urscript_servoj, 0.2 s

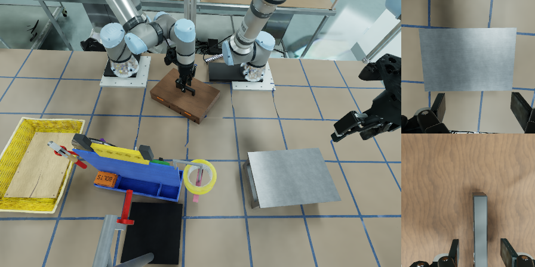R joints 134 -92 133 -132 -91 -194, 190 -14 90, 0 0 -100, -84 54 0, 51. L joints -74 -110 -57 -103 90 191, 640 413 412, 0 0 -100, -8 100 0, 76. Camera 860 13 813, -48 5 -87, 1 100 5
servoj([2.3313, -1.6001, 2.3179, -2.3066, -1.5845, -3.3920]) # right
rq_move(108) # right
servoj([-1.2988, -1.9130, -0.9912, -1.7927, 1.5685, 3.3336]) # left
rq_move(34) # left

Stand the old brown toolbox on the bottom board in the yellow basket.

servoj([2.3293, -1.5976, 2.3218, -2.3118, -1.5846, -3.3939]) # right
rq_move(121) # right
